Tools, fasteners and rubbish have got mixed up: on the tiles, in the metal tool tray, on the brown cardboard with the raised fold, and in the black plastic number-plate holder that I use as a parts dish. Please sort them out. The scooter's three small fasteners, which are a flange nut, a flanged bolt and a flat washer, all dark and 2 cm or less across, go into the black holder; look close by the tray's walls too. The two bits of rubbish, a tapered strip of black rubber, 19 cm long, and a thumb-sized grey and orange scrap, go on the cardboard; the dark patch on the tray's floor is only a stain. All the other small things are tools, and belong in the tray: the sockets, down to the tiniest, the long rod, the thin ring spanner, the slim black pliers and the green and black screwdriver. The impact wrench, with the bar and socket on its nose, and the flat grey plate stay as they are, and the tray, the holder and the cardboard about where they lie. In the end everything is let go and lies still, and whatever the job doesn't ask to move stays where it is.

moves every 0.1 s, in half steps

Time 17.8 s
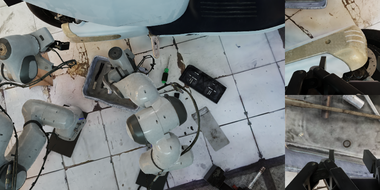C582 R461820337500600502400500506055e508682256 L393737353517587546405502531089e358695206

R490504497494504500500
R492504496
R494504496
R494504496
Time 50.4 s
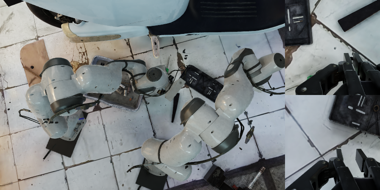C582 R625803323482598502405482527031e554686252 L531811309528596500440518422013e420683286

L589540527497492499490
L598540532497492499490
L580538530497494499490
L581540538497494499490
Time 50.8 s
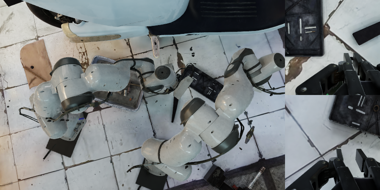C582 R625803323482598503405482527031e554686252 L542812311530595500442518420013e427689289

L582540548495494497490
L584540554494492496490
L583542565490492495490
L581546572487494494490
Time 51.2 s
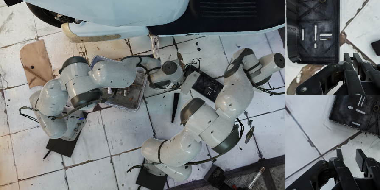C582 R625803323482598503405482527031e554686252 L553814318532595499446518418013e433697293

L565544562487496494490
L561552555487498494490
L555558543485500494490
L551558533487500494490
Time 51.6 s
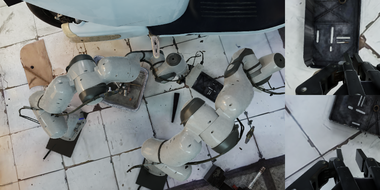C582 R625803323482598503405482527031e554686252 L561817326535594496449516415013e437705298

L539550523490502495490
L532552514492502496490
L525552506493504498490
L520552504494504500490
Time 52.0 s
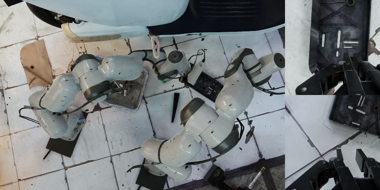C582 R625803323482598503405482527031e554686252 L565821328537593494450514415013e440711300

L518552502496504499490
L514546504
L513546502
L513544500
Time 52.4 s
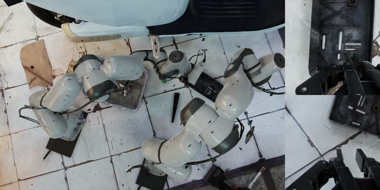C582 R625803323482598503405482527031e554686252 L566823329537593493450514415013e441714301

L513546500
L512546498
L508542499
L506536500
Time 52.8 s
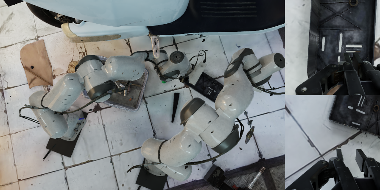C582 R625803323482598503405482527031e554686252 L567826328537593493450513415013e442716301

L505532503
L505530503
L503530501498502501514
L503528501498502501514
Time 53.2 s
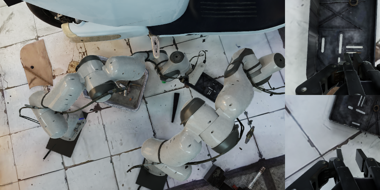C582 R625803323482598503405482527031e554686252 L568828328537593492449513415017e443717302

L501520502500502500514
L501510504500500500505
hold
L501496502
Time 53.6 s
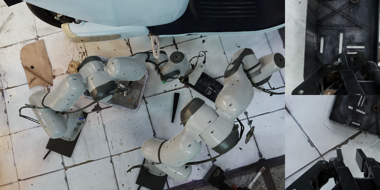C582 R625803323482598503405482527031e554686252 L568830329537593491448512415026e444719302

L498494501
L497496499
L496498499
L496498499
L496498499
L496498499
L496498499
L496498499
L496498499
L496498499
L496498499
L496498499
L496498499
L497498499
L497498497
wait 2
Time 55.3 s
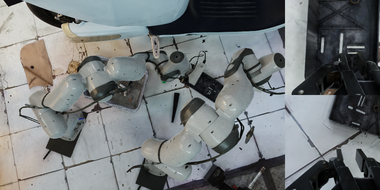C582 R625803323482598503405482527031e554686252 L568829329537593491448513415026e444719302

hold
hold
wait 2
L491478503
L482456504
